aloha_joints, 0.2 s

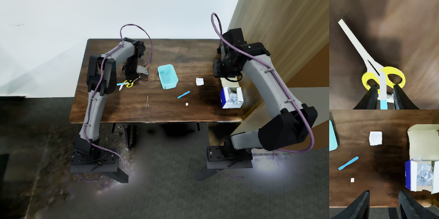R joints 13 76 76 -65 6 13, 300 -259 247, 43 0 -90, -2 -100 -1, 30. L joints -22 145 123 -77 -11 52, 430 174 32, -7 23 -97, -96 -26 1, 16. Camera -197 1 867, 46 -2 -89, -3 -100 1
[-0.379, 2.525, 2.150, -1.346, -0.191, 0.912, 0.18, 0.226, 1.324, 1.324, -1.130, 0.100, 0.220, 0.34]

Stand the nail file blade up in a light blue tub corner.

[-0.378, 2.545, 2.134, -1.305, -0.195, 0.912, 0.17, 0.230, 1.318, 1.331, -1.111, 0.117, 0.228, 0.35]
